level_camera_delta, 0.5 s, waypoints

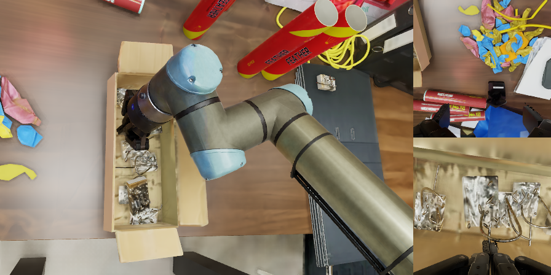R 118 760 144, -18 97 -13, 17 -10 -98, 3. L -142 412 103, -1 87 48, -100 0 -1, 88. Camera 849, 37 91 17, 93 -38 0

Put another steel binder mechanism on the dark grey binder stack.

R510393496500500500497
